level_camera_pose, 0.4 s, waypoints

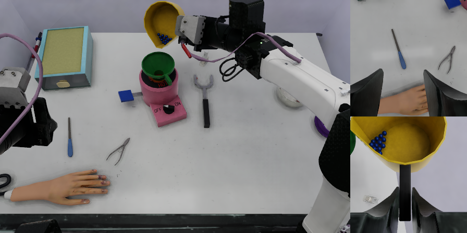R 55 473 556, -71 32 63, 15 -80 57, 14. L -305 508 281, 6 58 81, 100 1 -8, 54. Camera 727, 0 86 51, 100 -1 0
R514618389429532563515420557014 L424627320506558581600501492054

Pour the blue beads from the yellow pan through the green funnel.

R514614390430523568515412545000 L424627320506558581600501492055
